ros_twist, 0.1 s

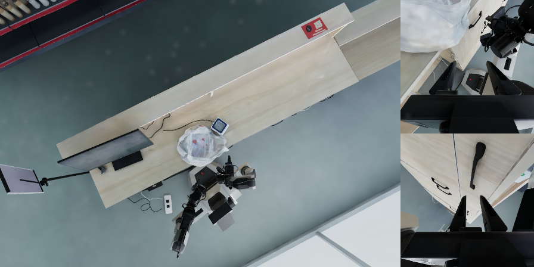R 193 -288 -45, 67 -56 -49, 56 -6 83, 25. L 185 -12 100, 29 -73 -62, -93 -37 0, 61. Camera 374 -134 1548, 7 -6 -100, -61 -79 0

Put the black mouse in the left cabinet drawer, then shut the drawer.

right_twist: {linear: {x: 0.005, y: -0.005, z: -0.006}, angular: {x: 0.04, y: -0.03, z: -0.03}}
right_gripper: {position: 0.026}
left_twist: {linear: {x: 0.000, y: 0.000, z: 0.000}, angular: {x: 0.00, y: 0.00, z: 0.00}}
left_gripper: {position: 0.060}
